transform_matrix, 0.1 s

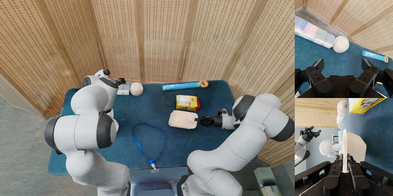R 397 -290 111, 18 96 -20, -4 -20 -98, 8. L 578 238 261, 56 -35 -75, 19 -83 53, 85. Camera -176 32 1198, 57 1 -82, 1 -100 -1
right matrix: 0.983 -0.038 0.180 0.397 -0.184 -0.195 0.963 -0.290 -0.001 -0.980 -0.199 0.111; gripper: 0.008
left matrix: 0.804 0.191 0.563 0.578 0.440 -0.828 -0.348 0.238 0.399 0.528 -0.750 0.261; gripper: 0.085

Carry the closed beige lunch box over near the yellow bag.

right matrix: 0.983 -0.035 0.179 0.399 -0.182 -0.207 0.961 -0.290 0.003 -0.978 -0.210 0.100; gripper: 0.000
left matrix: 0.805 0.191 0.562 0.578 0.441 -0.827 -0.349 0.238 0.398 0.528 -0.750 0.261
